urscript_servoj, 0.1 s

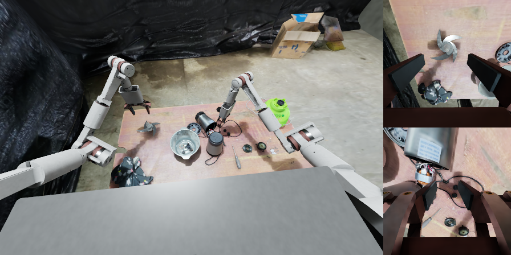R joints 141 -75 -124 -77 40 113 -12, 546 -237 100, 0 2 -100, 68 -73 -2, 42. L joints -126 -91 125 -91 -22 121 -41, 606 241 190, 0 1 -100, -1 -100 -1, 77. Torso joints 558. Base. Head -6 59. Camera 116 -7 804, 51 -5 -86, -10 -100 0
servoj([2.4641, -1.3020, -2.1627, -1.3464, 0.6996, 1.9783, -0.2088]) # right
rq_move(117) # right
servoj([-2.1994, -1.5895, 2.1740, -1.5908, -0.3776, 2.1133, -0.7107]) # left
rq_move(2) # left
set_torso([0.558])
set_base([0.000, 0.000, 0.0000])
set_head([-0.0979, 1.0271])

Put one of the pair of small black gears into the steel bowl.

servoj([2.4331, -1.2586, -2.1830, -1.3209, 0.7055, 1.9085, -0.3275]) # right
rq_move(115) # right
rq_move(1) # left
set_base([0.000, 0.000, -0.0005])
set_head([-0.0974, 1.0259])
